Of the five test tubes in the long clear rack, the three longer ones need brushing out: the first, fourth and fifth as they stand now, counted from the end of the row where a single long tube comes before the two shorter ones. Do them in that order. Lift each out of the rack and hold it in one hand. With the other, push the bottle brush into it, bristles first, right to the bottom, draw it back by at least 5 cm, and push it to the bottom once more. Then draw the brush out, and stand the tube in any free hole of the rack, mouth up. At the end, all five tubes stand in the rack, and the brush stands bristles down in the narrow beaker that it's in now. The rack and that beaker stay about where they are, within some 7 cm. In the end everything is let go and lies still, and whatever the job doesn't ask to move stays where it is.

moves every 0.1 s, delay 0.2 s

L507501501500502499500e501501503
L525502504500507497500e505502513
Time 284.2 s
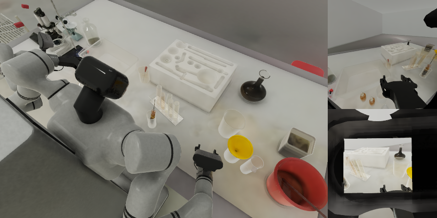C558 R547695320526558577594503466066e476636238 L398664425570556544553500415066e362644350

L550504508499515494500e510504526
L573505507499521492500e515504538
L588504502499526493500e522503545
L596503493499530494500e528500550
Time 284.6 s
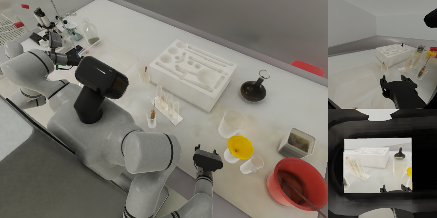C558 R547695320526558577594503466066e476636238 L413666426579553531539496408066e365645357

L597503483501531496500e533496551
L591505475502531499500e537493547
L579507469503530503500e538488544
L565507469504526505500e537486538
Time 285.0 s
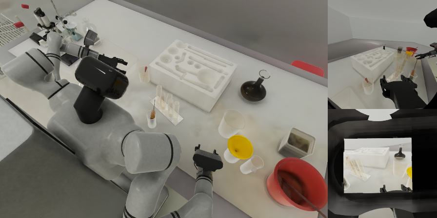C558 R547695320526558577594503466066e476636238 L452669421588547494497493400066e376644376

L549507473505522505500e533486529
L533507480505516504500e526487521
L519504489503509503500e515492512
L507502497501503501500e506496505
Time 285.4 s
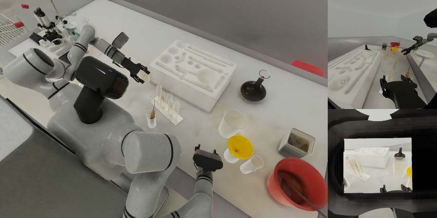C558 R547695320526558577594503466066e476636238 L478673407576554465460497409066e390639390

hold
hold
hold
hold
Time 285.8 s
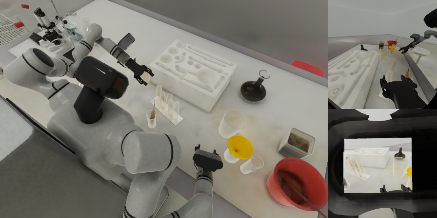C558 R547695320526558577594503466066e477636237 L479673406575555463457498410066e393638392

R493495506501496500500
R487489511501491501500
R479483517502486501500
R475480520502483501500
R473479522502481501495
R474478522502481501495
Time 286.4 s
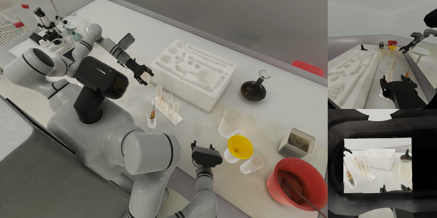C558 R540690325514557581598505479066e481635235 L479673406575555463457498410066e393638392

R473478522503481501494
R473478522503481501500
R473478521502482501500
R473478521502482501500
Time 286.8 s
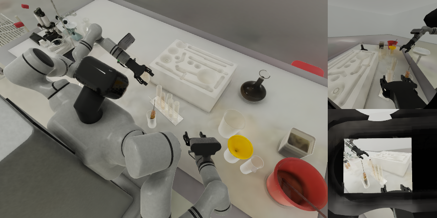C558 R529681334491554584600508506060e494635233 L479673406575555463457498410066e393638392

R472479522503481501500
R473479522503481501500
R473478521502481501493
R473478521503481500493
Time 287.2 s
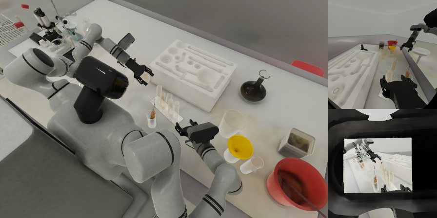C558 R518673343468550581595509531059e509635237 L479673406575555463457498410066e393638392

R473478521503481500494
R473478521502482501500
R473478521503482501500
R473478521503481501500
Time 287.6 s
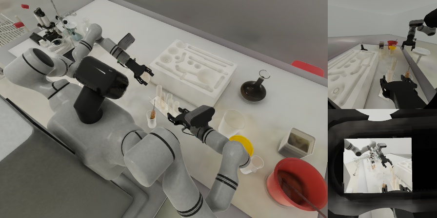C558 R507664352448546571583509555051e526636247 L479673406575555463457498410066e393638392

R476480519503483501500
R479482517503485501500
R487490509501491500500
R495496503
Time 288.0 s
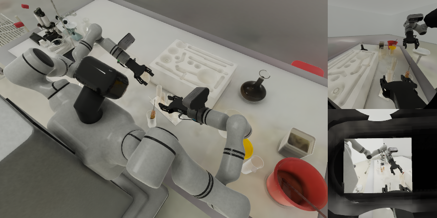C558 R497655360431543558567508574051e538635263 L479673406575555463457498410066e393638392

hold
hold
hold
R495512503500500500491 L508508496500500500492
